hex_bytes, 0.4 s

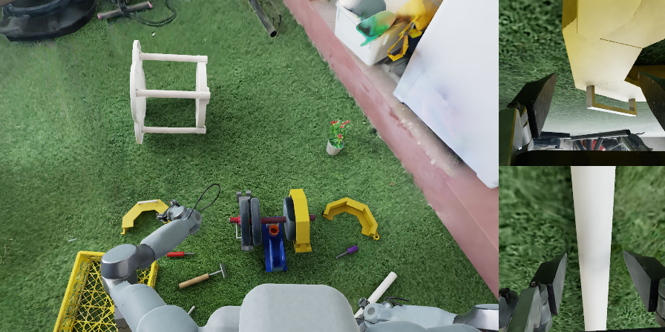R 462 1443 54, 19 96 18, -69 0 72, 51. L -406 1414 464, -55 72 42, -62 -2 -78, 67. Camera 1472, -1 90 43, 100 1 0

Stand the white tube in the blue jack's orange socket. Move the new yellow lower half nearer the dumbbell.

7FB7FD8CF8057F880CE467F97FE8E480E7FC802BB7
